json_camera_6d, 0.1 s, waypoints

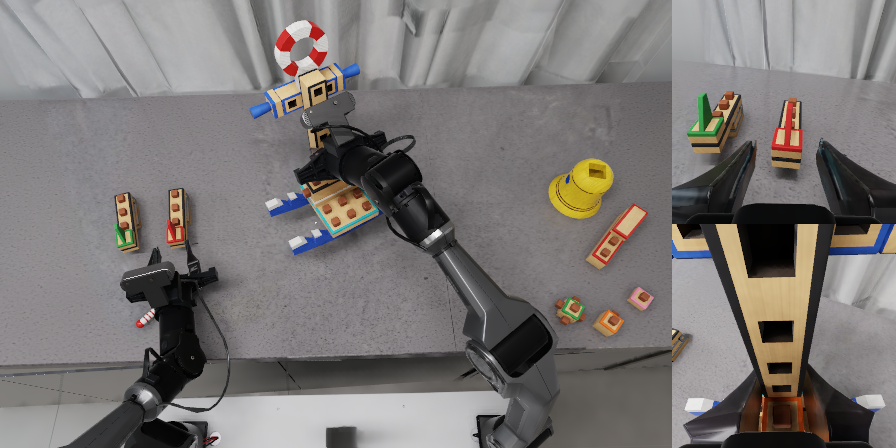R -20 -127 802, -39 -33 86, 87 -44 22, 31. L -304 49 874, -24 -75 61, 97 -25 7, 50. Camera 888, -2 -42 -91
{"right": {"position": [-0.020, -0.127, 0.802], "rotation": [-0.306, -0.834, -0.460, 0.870, -0.441, 0.221], "gripper": 0.031}, "left": {"position": [-0.304, 0.049, 0.874], "rotation": [-0.099, -0.609, -0.787, 0.966, -0.247, 0.069], "gripper": 0.050}}

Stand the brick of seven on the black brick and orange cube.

{"right": {"position": [-0.016, -0.163, 0.785], "rotation": [-0.155, -0.816, -0.557, 0.957, -0.264, 0.121], "gripper": 0.000}, "left": {"position": [-0.302, 0.052, 0.886], "rotation": [-0.058, -0.643, -0.764, 0.974, -0.205, 0.099], "gripper": 0.049}}
